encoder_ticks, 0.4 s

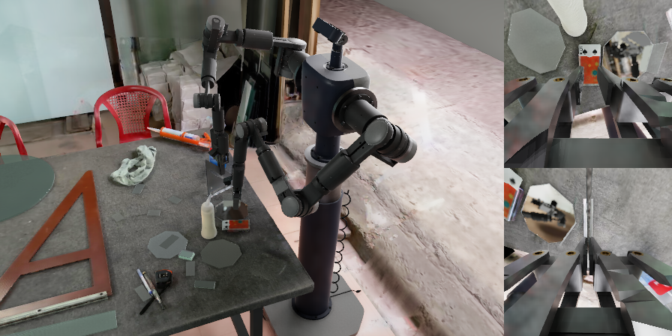R joints 10 83 -25 -82 105 69 49, 415 -159 131, -1 1 -100, 36 -93 -1, 2. L joints -127 -103 152 -99 -28 121 -58, 426 70 125, 8 -3 -100, -32 -95 0, 21. Camera 866 1474 1302, -28 -78 -56, -94 34 0
2167,2989,1768,1111,3244,2828,2604,2,605,879,3783,916,1734,3427,1392,21

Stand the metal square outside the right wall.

2183,3036,1726,1116,3268,2791,2851,0,605,879,3783,916,1734,3427,1392,23
